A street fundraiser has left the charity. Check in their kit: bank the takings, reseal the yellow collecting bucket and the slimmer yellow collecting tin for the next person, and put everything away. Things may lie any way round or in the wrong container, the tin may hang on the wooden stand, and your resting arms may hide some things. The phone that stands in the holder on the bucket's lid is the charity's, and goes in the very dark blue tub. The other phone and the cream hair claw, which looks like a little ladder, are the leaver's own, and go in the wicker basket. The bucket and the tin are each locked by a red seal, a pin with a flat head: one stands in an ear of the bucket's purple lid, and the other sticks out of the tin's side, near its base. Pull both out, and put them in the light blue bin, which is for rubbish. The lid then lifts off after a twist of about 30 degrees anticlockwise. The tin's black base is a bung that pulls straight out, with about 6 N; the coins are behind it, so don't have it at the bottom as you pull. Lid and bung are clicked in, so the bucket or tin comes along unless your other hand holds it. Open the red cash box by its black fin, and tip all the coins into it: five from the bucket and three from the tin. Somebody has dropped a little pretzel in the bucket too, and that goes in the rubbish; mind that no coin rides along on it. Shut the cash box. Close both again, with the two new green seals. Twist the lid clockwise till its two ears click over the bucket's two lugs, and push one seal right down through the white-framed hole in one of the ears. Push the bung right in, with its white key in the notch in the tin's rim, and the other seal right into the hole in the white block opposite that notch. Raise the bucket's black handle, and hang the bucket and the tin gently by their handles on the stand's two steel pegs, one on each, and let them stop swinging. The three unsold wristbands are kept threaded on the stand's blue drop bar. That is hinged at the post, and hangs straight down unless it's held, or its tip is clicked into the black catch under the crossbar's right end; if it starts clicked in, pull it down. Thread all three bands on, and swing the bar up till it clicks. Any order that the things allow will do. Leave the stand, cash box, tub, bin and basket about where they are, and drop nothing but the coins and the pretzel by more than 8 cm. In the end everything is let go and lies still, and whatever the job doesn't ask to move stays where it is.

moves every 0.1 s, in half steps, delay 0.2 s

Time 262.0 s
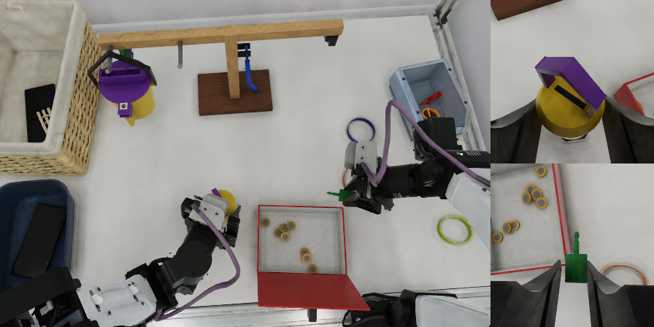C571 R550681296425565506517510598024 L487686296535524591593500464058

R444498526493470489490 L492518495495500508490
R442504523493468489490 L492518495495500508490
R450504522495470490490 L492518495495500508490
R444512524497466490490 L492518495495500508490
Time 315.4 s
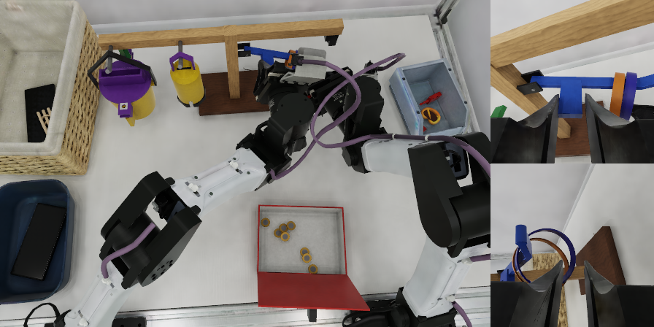C571 R528679362463528589531593483019 L510657361489495599594533512025

R555454434511500491500
R567472439508498481500
R578496434502496472500
R576506430499494466500
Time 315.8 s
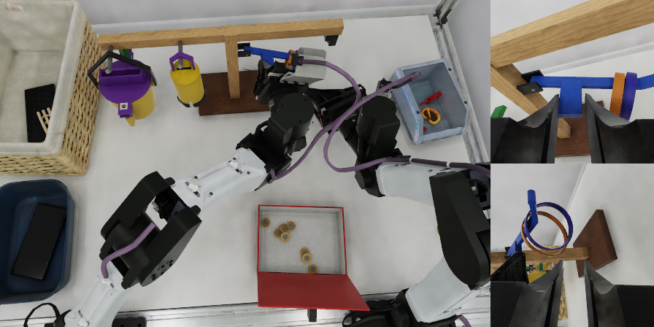C571 R534675351465529589533593483019 L510657361489495599594533512025

R572514426495490463500
R571522421491490463500
R571528419489488463500
R571532417487488463500
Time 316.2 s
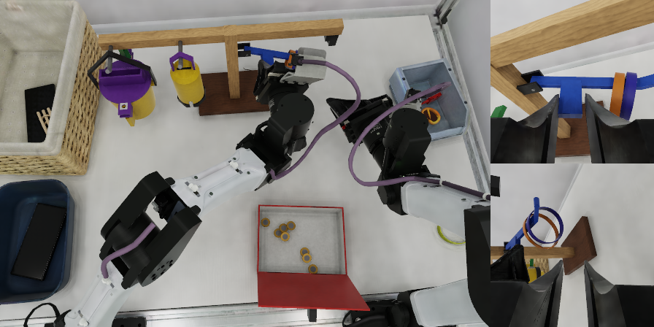C571 R546673343471531591544588484019 L510657361489495599594533512025

R569536417487488463500
R567538415487486463500
R565540413485486463500
R563540413485486463500
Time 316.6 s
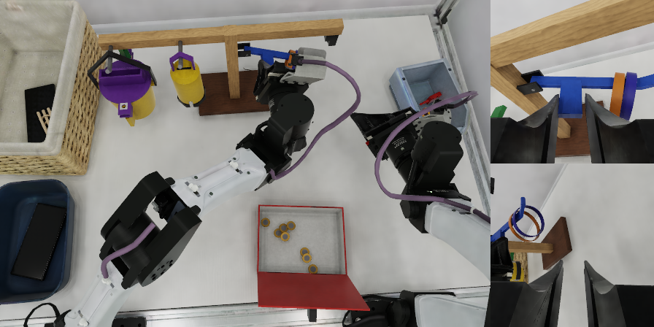C571 R559673334477537590557580482019 L510657361489495599594533512025

R561540413483486463510
R561542411483486465510
R559546410481486466508
R558548408481484466500
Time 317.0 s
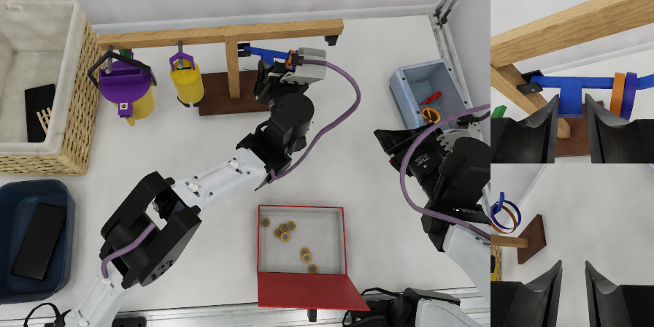C571 R571674325484542589570569480025 L510657361489495599594533512025

R555548410480484468500
R551548410480482468500
R551546412480482468500
R547546412482482470500
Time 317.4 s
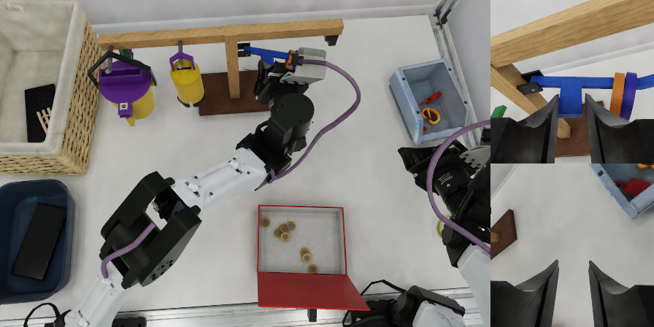C571 R583676316493548588580555477029 L510657361489495599594533512025

R545544413482482470500
R543542413482480472500
R541542417484480473500
R539538419484478475500
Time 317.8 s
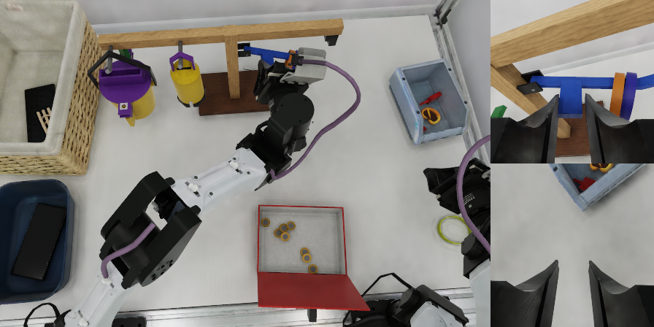C571 R596678306503553585588539473029 L510657361489495599594533512025

R538532425488478475500
R536528429490478473500
R535520439492478475500
R517514457495476482500
